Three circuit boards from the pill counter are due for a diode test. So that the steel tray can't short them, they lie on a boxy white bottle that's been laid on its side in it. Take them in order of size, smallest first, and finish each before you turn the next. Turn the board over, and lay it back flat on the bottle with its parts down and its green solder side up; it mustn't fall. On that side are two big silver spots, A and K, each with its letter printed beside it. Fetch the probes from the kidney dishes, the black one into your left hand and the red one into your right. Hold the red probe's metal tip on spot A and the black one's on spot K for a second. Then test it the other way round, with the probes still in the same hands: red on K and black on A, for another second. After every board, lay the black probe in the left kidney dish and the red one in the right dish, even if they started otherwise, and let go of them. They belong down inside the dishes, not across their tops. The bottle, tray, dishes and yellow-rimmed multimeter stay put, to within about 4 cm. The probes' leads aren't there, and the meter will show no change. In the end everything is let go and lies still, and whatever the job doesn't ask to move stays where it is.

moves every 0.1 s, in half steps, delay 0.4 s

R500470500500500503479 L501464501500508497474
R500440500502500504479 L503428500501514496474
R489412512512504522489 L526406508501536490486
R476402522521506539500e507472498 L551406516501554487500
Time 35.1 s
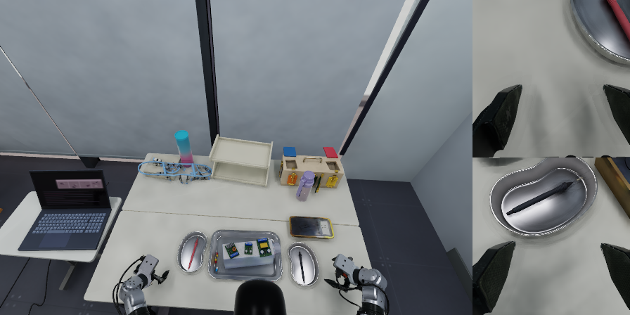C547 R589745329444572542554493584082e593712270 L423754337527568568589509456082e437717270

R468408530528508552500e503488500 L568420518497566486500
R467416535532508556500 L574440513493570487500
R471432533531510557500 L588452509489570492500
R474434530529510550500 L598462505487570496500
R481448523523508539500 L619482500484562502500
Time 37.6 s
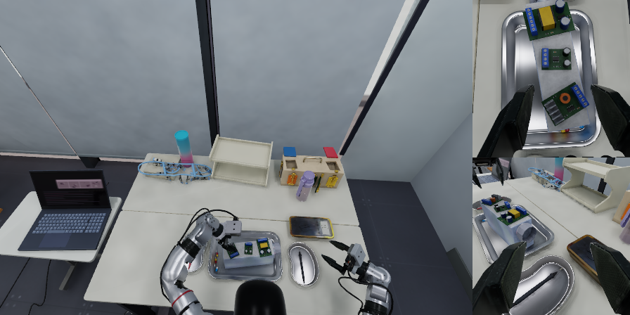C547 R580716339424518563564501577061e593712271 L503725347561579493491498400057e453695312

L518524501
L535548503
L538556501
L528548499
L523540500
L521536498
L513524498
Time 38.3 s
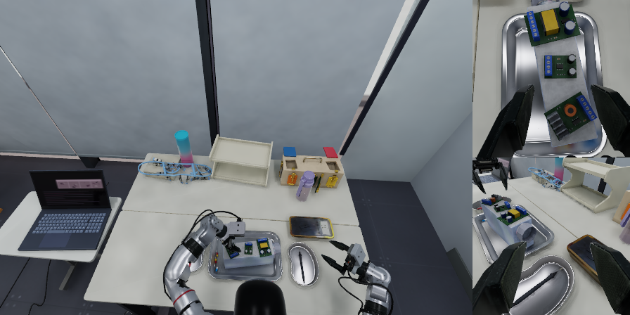C547 R580716339424518563564501577061e593712271 L508731348562579493491498400057e455697313

L501512499
L499506499
L499504499
L499504499
L498504496
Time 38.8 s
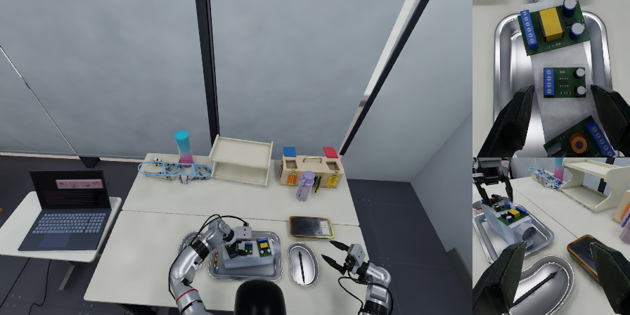C547 R580716339424518563564501577061e593712271 L512737348561579494492499400057e458701314

L500504497
hold
hold
hold
L500500500501500501471
L500500500501500501471
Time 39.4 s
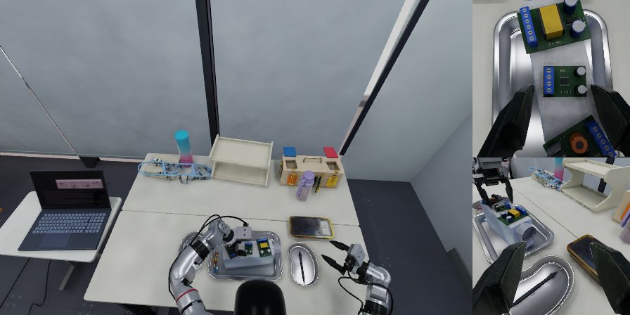C547 R580716339424518563564501577061e593712271 L512737348561579494492498400057e458701314

L500500500500500500484
L499500499500498500490
L499500499500498500490
L499500499500498500490
hold
hold
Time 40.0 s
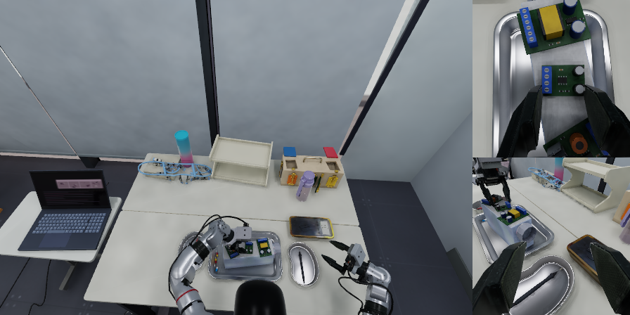C547 R580716339424518563564501577061e593712271 L512737348561579494492499400039e458701314

L500464500498500496490
L501426499498500490490
L510408498498502462490
L515414495497502436490
R469486503505490513500 L520420494496502421490
R438474507510482524500 L518414498498502418490
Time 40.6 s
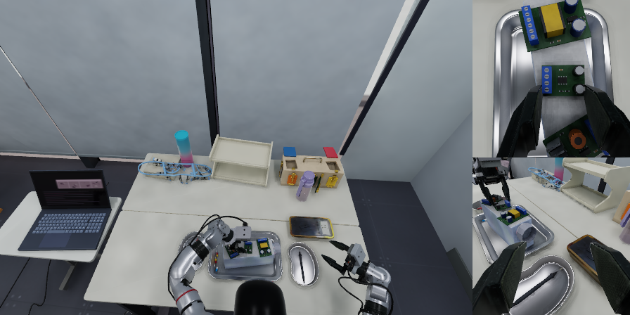C547 R580716339424518563564501577061e593712271 L511733348562579495493499400039e457701314

R397458512516470538500 L517410500500502417490
R377452512518464545500 L514410500501500418490
R366446510518460548500e471540547 L514412497500500417490
R364446509518458548500e462542555 L513412498500500417490
R364448509519458549500 L510412498500500417490
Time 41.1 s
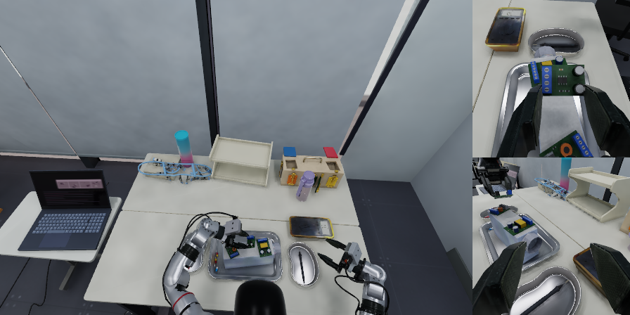C547 R572712340418505557557504582061e591715274 L514718347592538492493496400039e453706310

R364448509519458549500 L504414498501500418490
R377454507516462544500 L501420499500498422490
R388458507515466539500 L499426499498498426490
R414470506512474528500 L499440499500498442490
R432478504510480521500 L499454499500500456490
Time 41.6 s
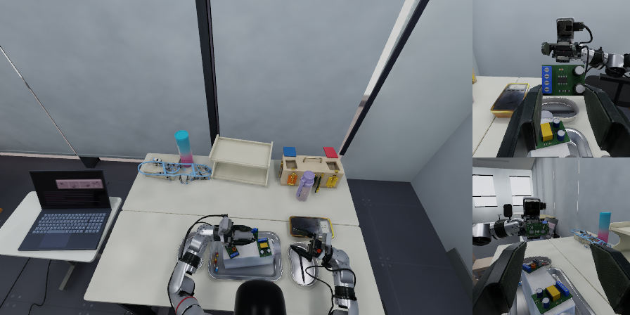C547 R543700343411464528528506596061e582724286 L517702346597477491490497401039e457717307

R459490499506488508500 L499472499501500476490
R474496495504492501500 L500486497500500489490
R484498493504494498500 L501494496
R484496493504496498500 L503494494
R484496493504496498500 L503492491
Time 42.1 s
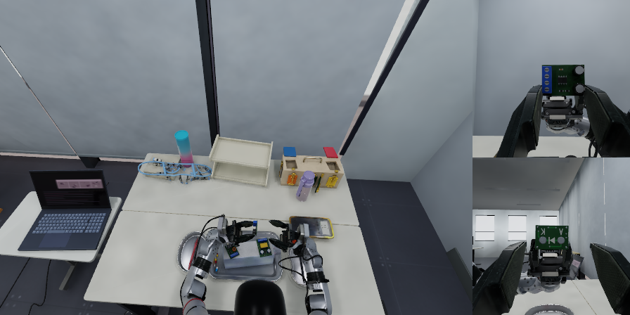C547 R527693346419442510511503599061e570728296 L517691346580441493491499400039e464724307

R484494493504496498500 L504494493
R489494495 L503496494
R493496496 L503498497
R496498499
hold
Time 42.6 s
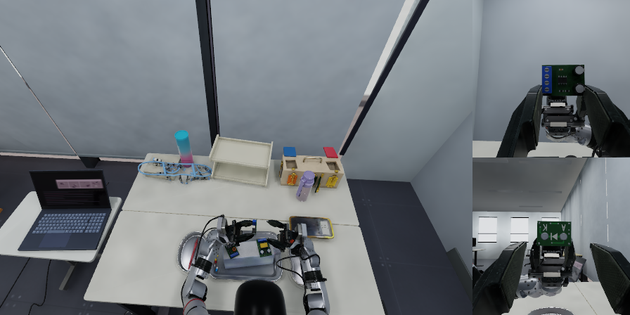C547 R526693345419442509509502600061e568728297 L517691346580440494491499400039e464725307

hold
hold
hold
R480488500500500494500
R459476502497500489500
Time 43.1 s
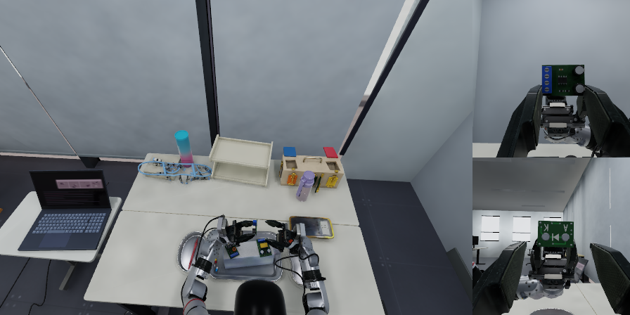C547 R525693345419442507508501600061e568728298 L517691346579440493491499400039e464725307

R455476501497500489500
R466482501497500494500
R473486502
R473486502
R484492502
R493498502
hold
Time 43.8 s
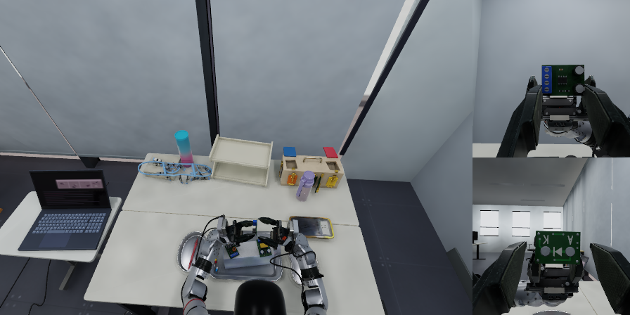C547 R517688345416446508508501600061e567727300 L517690346579440493491499400039e464725307

hold
hold
R500500500499500499471
R500500500499500499471
R500498500501500499484
R500500500501500499489
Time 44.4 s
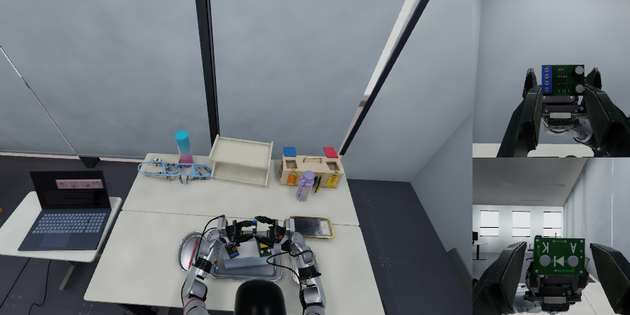C547 R515687345416447508508502600061e566726301 L517690346579440493491499400039e464725307

R501500501500500500489
R501500501500502500489
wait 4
L500502500500500500517
L500502500500500500517
L500500500500500500511
hold
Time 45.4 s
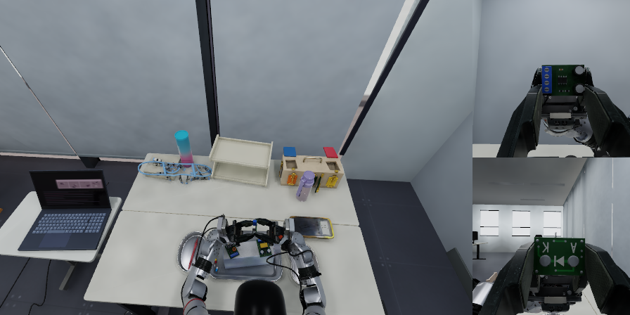C547 R515687345416447508508502600043e566726301 L517690346579439493491499400039e464725307

hold
hold
hold
L475520503
L449538504
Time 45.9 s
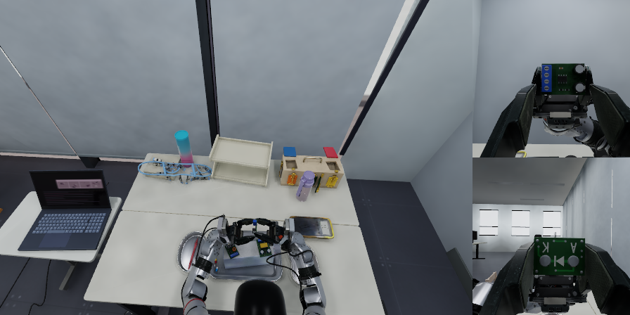C547 R515687345416447508509502600043e566726301 L517690346579439493491499400054e463725306

L410534510499484510500
L384518514499470518500
R497516500498500482490 L383496510500464523500
R493534502496498463490 L395482508500464523500
R487552502493498444490 L418478507502468518500
R483560500493496435490 L436480506500474514500
R483566500493498429490 L465486505500486506500
